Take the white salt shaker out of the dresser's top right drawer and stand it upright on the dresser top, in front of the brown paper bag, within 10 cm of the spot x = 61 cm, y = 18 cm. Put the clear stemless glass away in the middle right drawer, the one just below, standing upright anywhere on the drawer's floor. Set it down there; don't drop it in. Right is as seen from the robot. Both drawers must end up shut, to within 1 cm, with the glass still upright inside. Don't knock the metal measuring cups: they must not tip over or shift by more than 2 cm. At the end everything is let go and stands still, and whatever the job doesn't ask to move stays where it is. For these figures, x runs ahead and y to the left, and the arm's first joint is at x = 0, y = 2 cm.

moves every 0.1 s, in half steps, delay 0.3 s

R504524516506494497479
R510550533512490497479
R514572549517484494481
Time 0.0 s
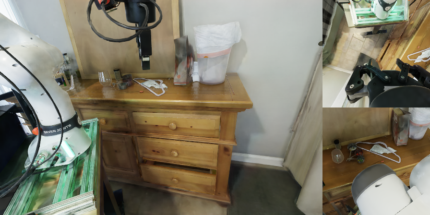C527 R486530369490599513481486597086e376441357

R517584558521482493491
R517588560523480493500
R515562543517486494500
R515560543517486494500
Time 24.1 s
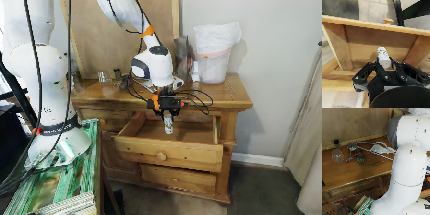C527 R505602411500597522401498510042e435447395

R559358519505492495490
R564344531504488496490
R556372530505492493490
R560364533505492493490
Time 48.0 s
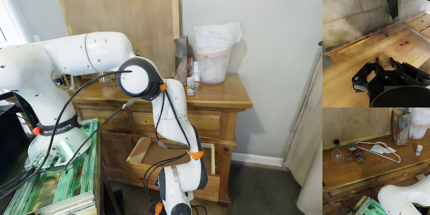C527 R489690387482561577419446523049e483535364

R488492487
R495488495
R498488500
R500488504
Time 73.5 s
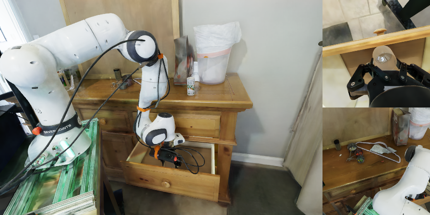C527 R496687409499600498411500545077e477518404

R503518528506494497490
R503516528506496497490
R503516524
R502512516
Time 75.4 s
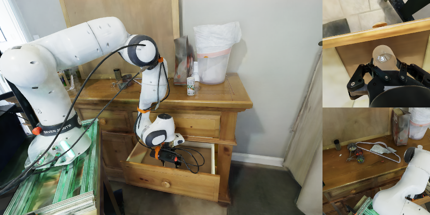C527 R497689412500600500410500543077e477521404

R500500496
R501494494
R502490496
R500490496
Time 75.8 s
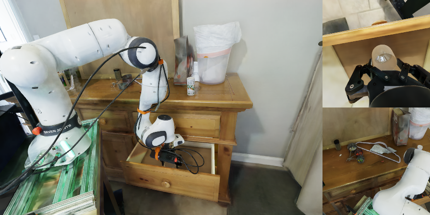C527 R497691413500600500410500543087e477522404

R498490498
R498490500
R496490500
R496460500
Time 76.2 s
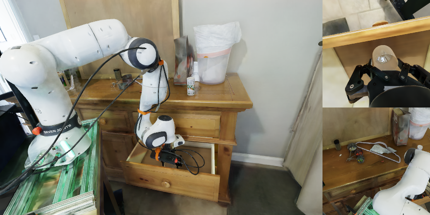C527 R497691412500600500410500543087e477523404

R494430499
R494386497
R491354495
R483338474500500502483
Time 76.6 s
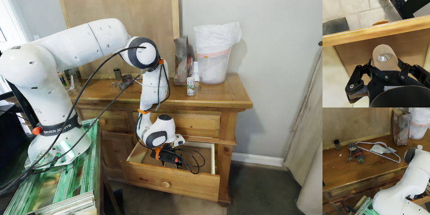C527 R498688413500600501410500543087e477518403

R472336453504500504483
R461374424513498505485
R457414406521498504495
R460446398528496501500
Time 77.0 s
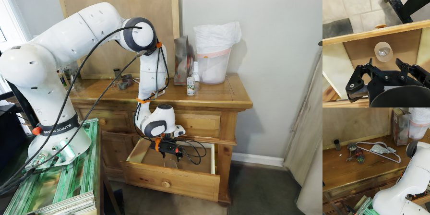C527 R499670412501600502409501542074e477504399

R469472425524496499500
R474486431526496497500
R477492438528496497500
R476496436530494496500
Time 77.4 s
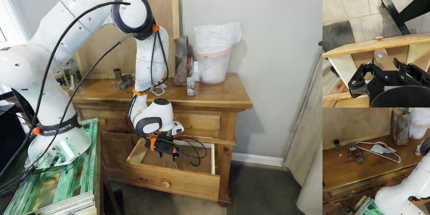C527 R493660397498599511409494541070e480493380

R482502450524496495500e492526360
R484522448528498497500e478554333
R484542452534496496500
R485554457536496498500
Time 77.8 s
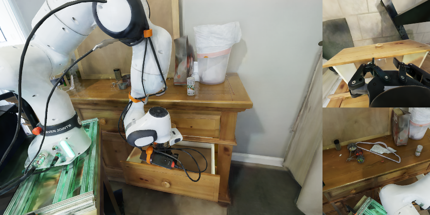C527 R490658385498597524408489537070e479495352

R496580462538496498500
R503598475536496498500
R511614491538496496500
R515594508528498495500
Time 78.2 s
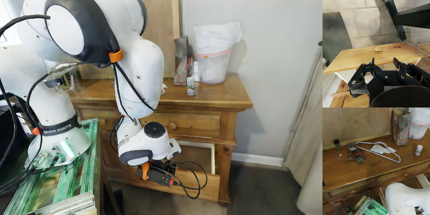C527 R486663376496592538407483532070e469504325

R517598526524500495500
R515604539522498497500
R513588541516496498500
R514586547510498499500
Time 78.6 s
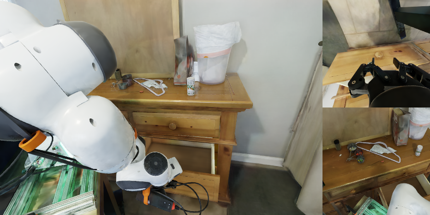C527 R486674373497586551406480528070e454521305

R508586551
R505574556
R505562560
R507548560
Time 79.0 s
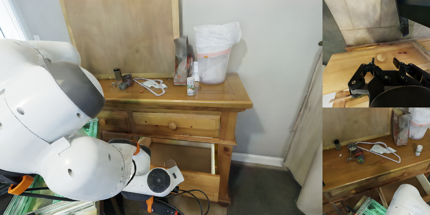C527 R488683378497583556406479526070e450533303

R511536557
R513528555
R512524553
R513522555
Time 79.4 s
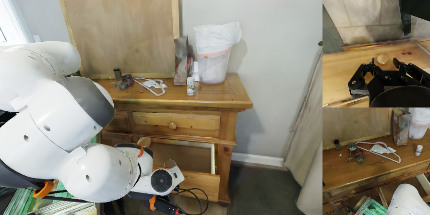C527 R489687385496582556405479524070e453539307

R511520559
R516520581
R520520600
R520520600
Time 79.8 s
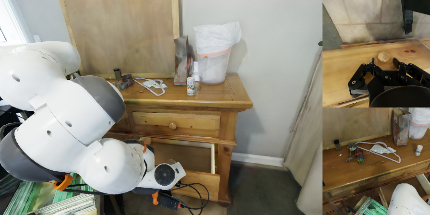C527 R491687389495583556405479524070e457540311

R523520610e565524593
R524520614
R520520604
R521520608
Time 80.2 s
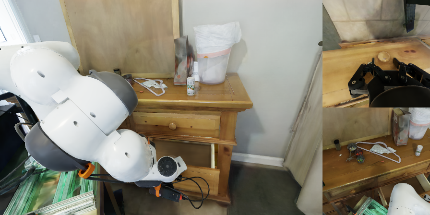C527 R493687399495583555405479524070e464540318

R521520610
R518520603502506498500
R521520606502506498500
R521518610502506498500
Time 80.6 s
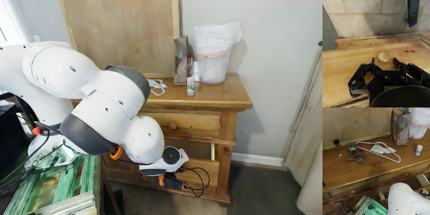C527 R497688412495583555405478523070e471541329

R518518603500506500500
R521518608500506500500
R521520606500506500500
R518520603500506498500
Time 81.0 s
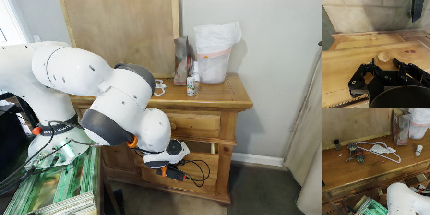C527 R500688424495583556405479523070e475543338

R513520579500506498500
R510520569500508498500
R507520560500508500500
R504520554502508500500
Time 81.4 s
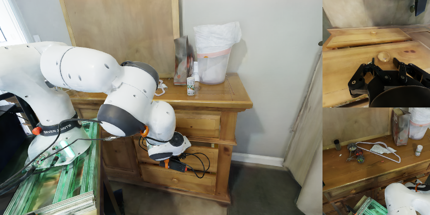C527 R504687437495583555405479523070e478544348

R504520552502508500500
R504520548500506500500e502522548
R503520544500506500500e502518548
R501520542
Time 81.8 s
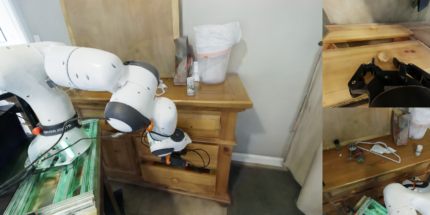C527 R505687442495583556405478524070e479544352

R501520542
R502516548
R500514548
R500514548
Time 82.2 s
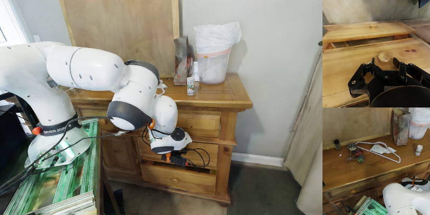C527 R506688443495583555406477526070e479545354

R500514548
R500514548
R500514548
R500514548
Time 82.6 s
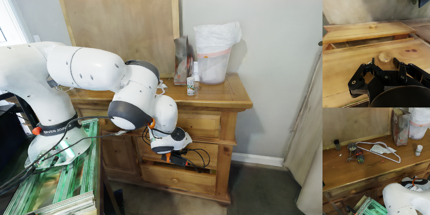C527 R506688443495583555406477526070e479545354

R500514548
R500514548
R500514548
R500514548
R500514548
R500514548
R500514548
R500514548
R500500500500500500500
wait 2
R494502503
R488506503
R486508504
R486508504
R486508504
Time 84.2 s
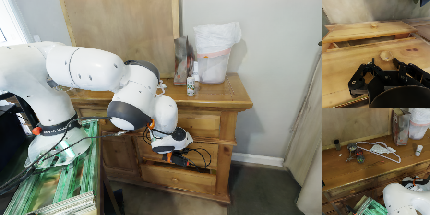C527 R508687443496583556406478527070e479545354

R490506503
R492506503
R494506503
R496506502
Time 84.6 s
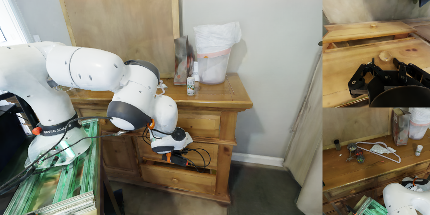C527 R507688443495583556406477526070e479545354

R487500479
R479494458
R469472429500500498500
R468448401
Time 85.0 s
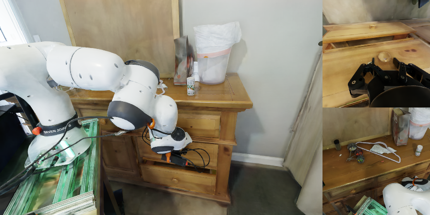C527 R505688443494583556406476525070e479544353

R477412392499500494500
R485386393501498494500
R490366400499498494500
R491358408499496494500
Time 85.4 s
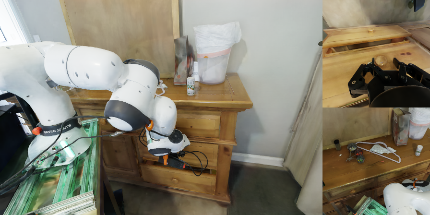C527 R501686435494583555407476527070e479540348

R490390431499496494500
R489424455
R489454475
R493476489
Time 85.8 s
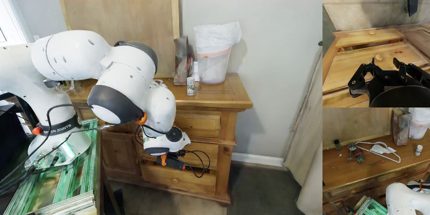C527 R501671423495583555406477527070e479528338

R497484492
R503488490
R507488487
R507490487
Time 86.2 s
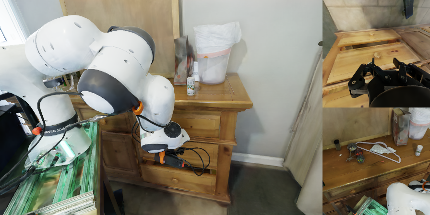C527 R499666422494583555406476525070e478521335

R503494490
R501498494
hold
hold
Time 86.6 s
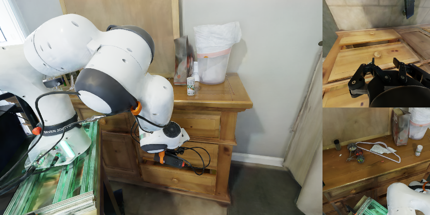C527 R500665420496583555406478525070e478520334

R500502504
R500502504
R500502504
hold
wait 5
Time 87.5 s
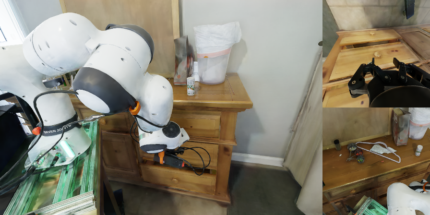C527 R499665420496583555406478525070e477520334

R502502498
R502502498
R502502498
hold
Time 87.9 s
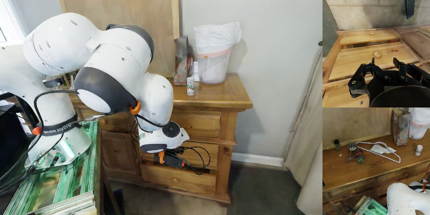C527 R499665420496583555406479525070e478520334

hold
hold
hold
hold
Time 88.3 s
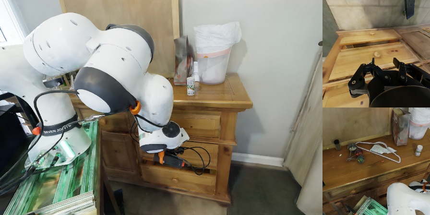C527 R499665420496583555406479525070e478520334

hold
hold
hold
hold
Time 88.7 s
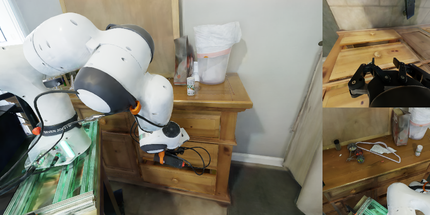C527 R500665420496583555406479525070e478520334

done
